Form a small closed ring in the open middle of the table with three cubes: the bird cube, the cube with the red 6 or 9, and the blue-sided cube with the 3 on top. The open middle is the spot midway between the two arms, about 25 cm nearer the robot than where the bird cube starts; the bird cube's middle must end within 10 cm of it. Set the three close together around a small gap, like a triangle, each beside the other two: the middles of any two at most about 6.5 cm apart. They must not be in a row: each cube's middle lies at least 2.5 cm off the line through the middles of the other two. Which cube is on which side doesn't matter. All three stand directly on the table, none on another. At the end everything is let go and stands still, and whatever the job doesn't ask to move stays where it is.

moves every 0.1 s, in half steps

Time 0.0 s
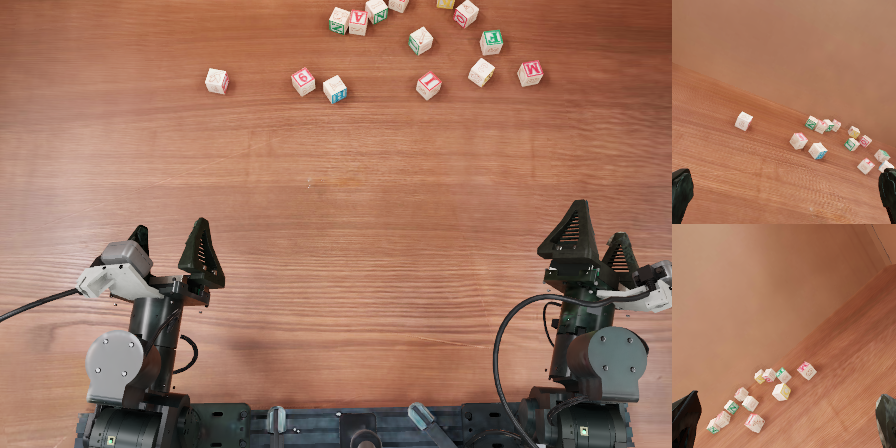C572 R579667304529500596575563478092 L447668303508505600591460495091

L499512528490504505463
L499524554481506510463
L501538552475508512482
L507530554477514514500
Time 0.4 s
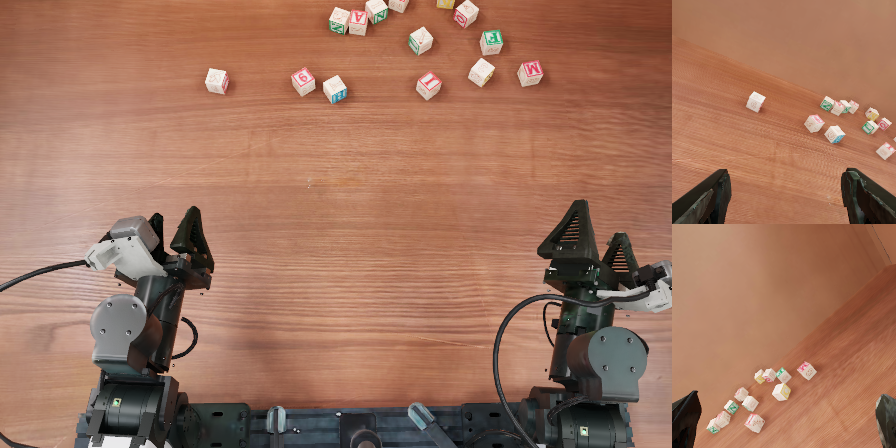C572 R579667304529500596575563478092 L446676309508518598592462500055

L506500566487516515500
L503502578482516518500
L503510582480516518500
L504504584484518520500
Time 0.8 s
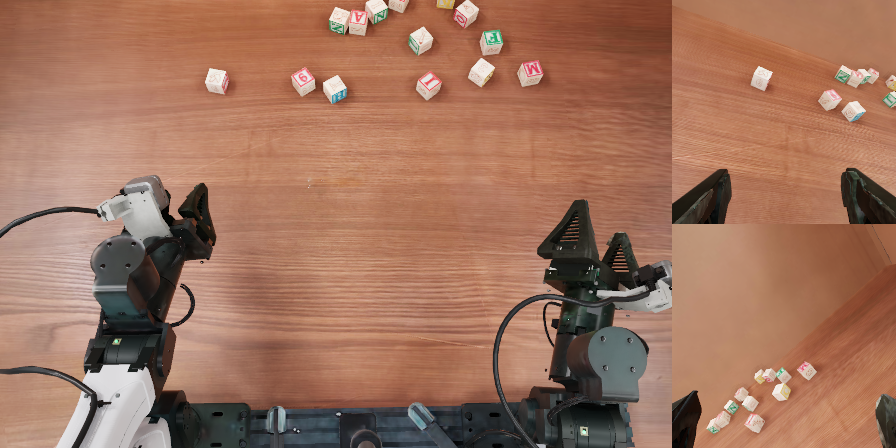C572 R579667304529500596575563478092 L446683320512536593595468500054

L502500586486516519500
L500498588486516519500
L498502589484516520500
L496508589484516520500
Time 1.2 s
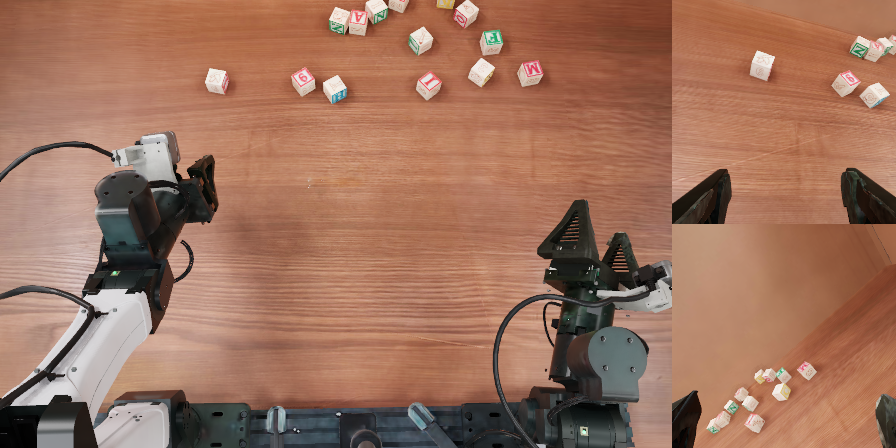C572 R579667304529500596575563478092 L446687333515550585597476497054

L494508591484516520500
L494508591484516518500
L492508591484514518500
L492510593484514518500
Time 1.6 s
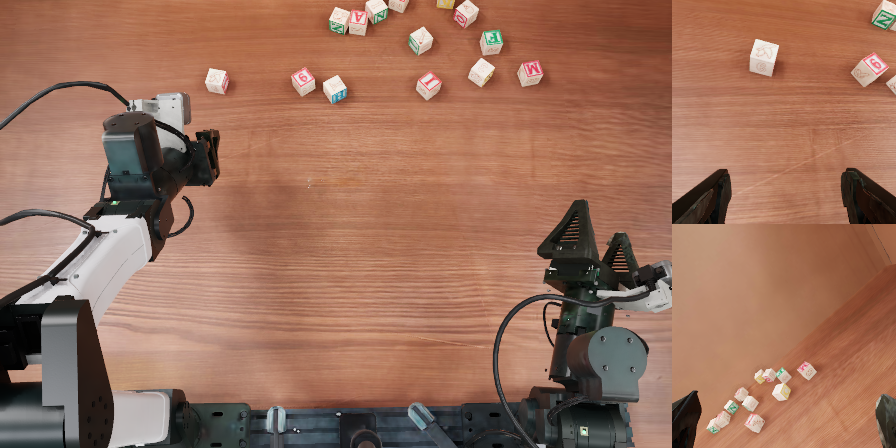C572 R579667304529500596575563478092 L446693346516565575598482494054

L492512593484514518500
L490512593484514520500
L490514593484514520500
L490514595484514520500
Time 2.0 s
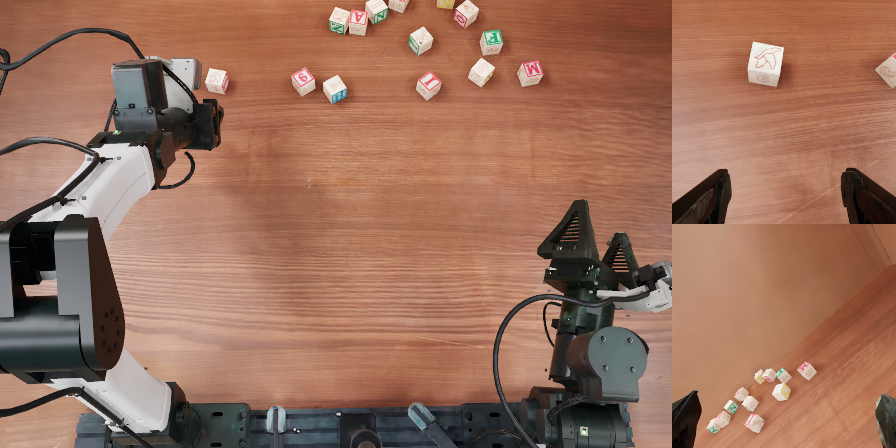C572 R579667304529500596575563478092 L445698359517577562599488489054

L492514589486514519500
L492508569491510517500
L491504559495508514500
L493504553495508512500
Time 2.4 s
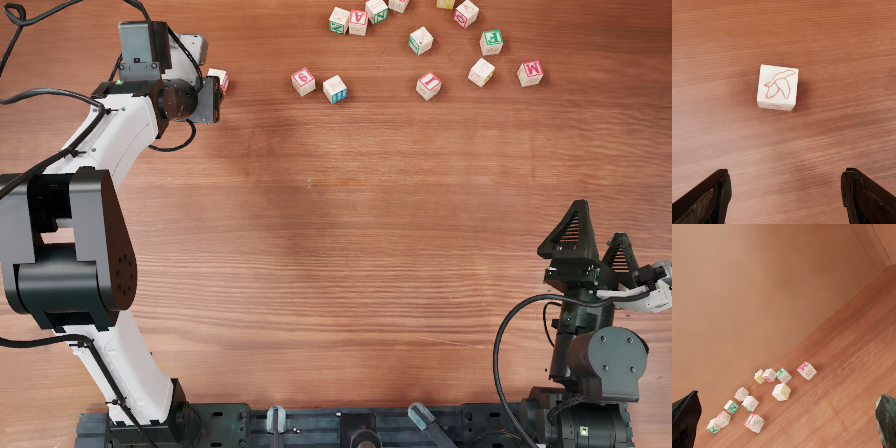C572 R579667304529500596575563478092 L444701368514583554599493486054

L495504551495508510500
L498506542495508510500
L499504538497506510500
L499502536499506508500
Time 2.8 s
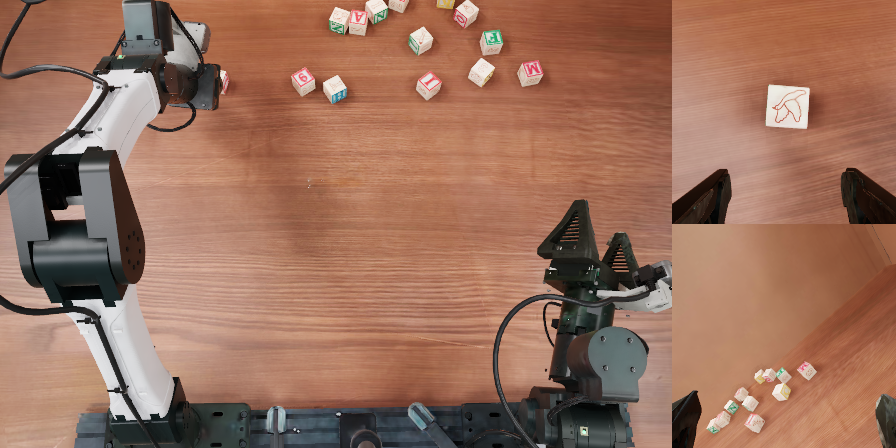C572 R579667304529500596575563478092 L443703373512586549599495484054

L501502532499506508500
L503504530499506506500
L503504530499506506500
L505504528499506506500
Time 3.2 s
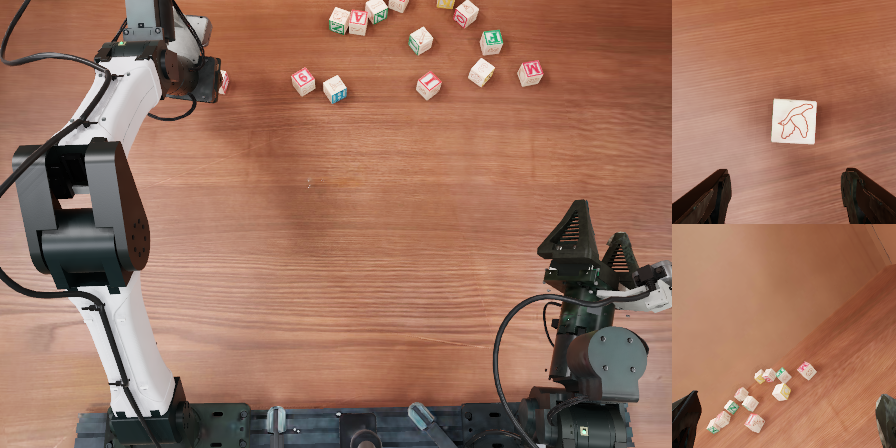C572 R579667304529500596575563478092 L442704376512588546598496482054

L506502522501504506500
L505498516502504504500
L505498514
L505498514
